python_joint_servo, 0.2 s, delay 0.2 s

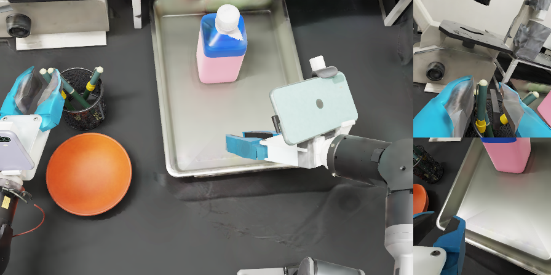R joints -19 54 -42 43 68 95, 247 -167 152, 52 44 -74, 25 -90 -36, 26. L joints -11 79 -13 -2 -55 117, 413 140 142, 94 -31 -13, -26 -91 32, 10. Camera 4 3 866, 34 -15 -93, -18 -98 9
right.servo_j([-0.333, 0.935, -0.741, 0.755, 1.195, 1.658])
right.gripper.move(0.026)
left.servo_j([-0.194, 1.378, -0.230, -0.032, -0.962, 2.048])
left.gripper.move(0.010)

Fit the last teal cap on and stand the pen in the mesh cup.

left.servo_j([-0.186, 1.403, -0.223, -0.006, -0.991, 2.032])
left.gripper.move(0.028)
